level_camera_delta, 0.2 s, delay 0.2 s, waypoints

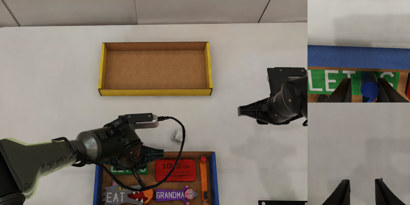R 259 728 275, 0 99 17, 100 0 -1, 22. L -71 804 181, -1 100 1, 100 0 6, 25. Camera 857, -2 92 40, 100 2 0

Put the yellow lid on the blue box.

R500500500501499499501 L502439502500501499499
